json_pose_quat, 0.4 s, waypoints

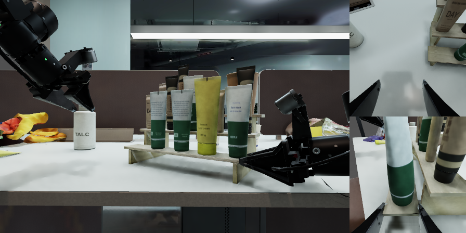R 317 -134 39, 54 83 -17, 84 -55 -1, 49. L 414 217 134, 68 -32 -66, -43 -90 0, 57. Camera -38 -5 116, 100 2 0, 2 -100 0
{"right": {"position": [0.317, -0.134, 0.039], "rotation": [0.310, -0.673, -0.361, -0.566], "gripper": 0.049}, "left": {"position": [0.414, 0.217, 0.134], "rotation": [0.091, 0.888, -0.203, 0.402], "gripper": 0.057}}

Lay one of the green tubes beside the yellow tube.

{"right": {"gripper": 0.042}, "left": {"position": [0.386, 0.072, 0.153], "rotation": [0.178, 0.787, -0.273, 0.524]}}
